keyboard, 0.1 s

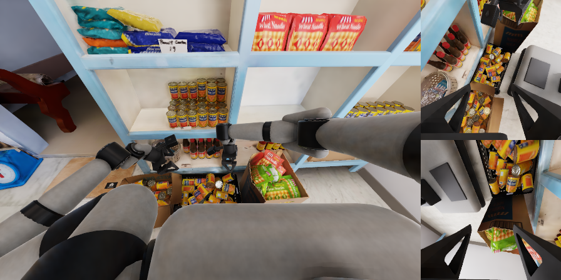R 114 576 383, 17 94 -28, 22 24 94, 78. L -155 492 344, 56 79 26, 41 0 -91, 79. Base. Camera 504, 1 72 70, 100 -1 0

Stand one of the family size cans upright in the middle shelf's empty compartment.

L> x1 B 5 1 0.0
